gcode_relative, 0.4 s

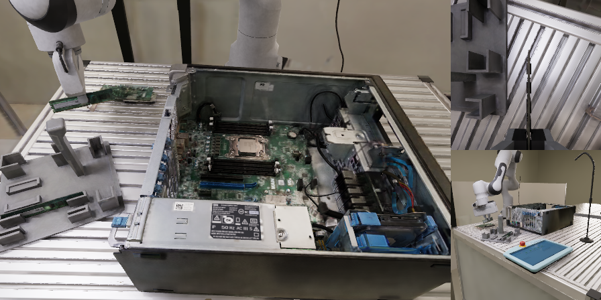R 393 -287 98, 15 17 -97, -66 -71 -23, 3. Camera 750 189 478, -65 -22 -73, -38 93 5

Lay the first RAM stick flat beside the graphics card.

G91 G1 X-1.1 Y-10.4 Z-36.2 A1.6 B-1.3 C-0.2 S0.0
